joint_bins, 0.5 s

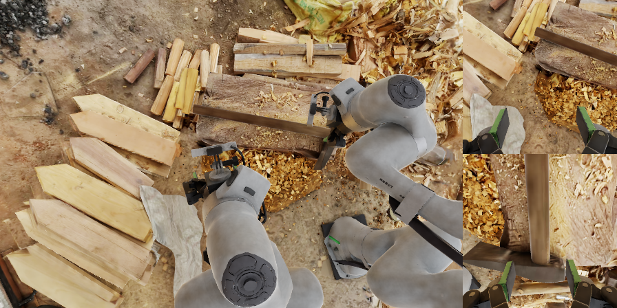R joints 24 -21 -14 -149 -7 127 -51, 395 -122 226, -2 -1 -100, 92 -39 -1, 68. L joints 5 -62 6 -161 1 125 10, 343 251 378, 44 0 -90, 1 -100 1, 88. Camera 328 275 1031, 7 -11 -99, -23 -97 9

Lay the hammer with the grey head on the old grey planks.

129 146 126 119 130 155 127 199 128 128 128 128 128 128 128 255
